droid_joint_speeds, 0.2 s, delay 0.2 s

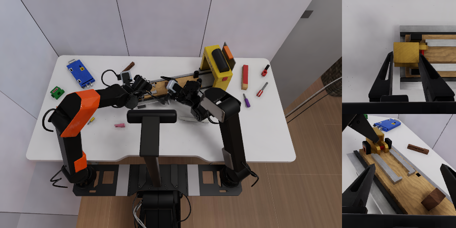R joints 32 124 -41 -78 29 -18, 375 4 99, 47 88 -9, 87 -44 23, 97. L joints -46 108 -72 22 39 -49, 353 128 92, 68 16 -71, 24 -97 2, 35. Camera -178 -37 896, 46 -2 -89, -1 -100 2

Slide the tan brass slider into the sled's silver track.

[0.00, 0.00, 0.00, 0.00, 0.00, 0.00, 0.00, -0.01, 0.03, -0.06, 0.02, 0.01, -0.01, 1.00]
